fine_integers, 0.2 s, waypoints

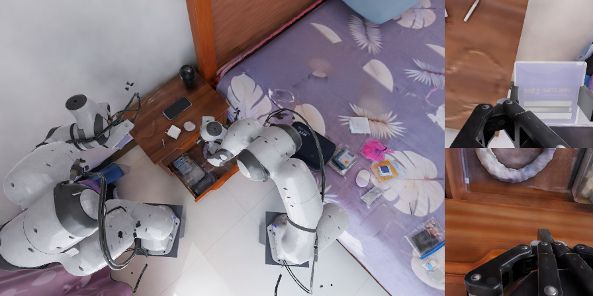R 479 153 -72, 23 24 -94, -77 64 -2, 0. L 348 512 169, -1 0 -100, -84 54 0, 70. Camera 10 18 1163, 31 1 -95, 7 -100 1
47853,15276,-7229,-11962,25492,1754,9,34818,51209,16902,15004,-27532,-16,7021

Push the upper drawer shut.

45656,13021,-5971,-12018,25431,1695,0,36552,44626,15023,15142,-27518,28,3084
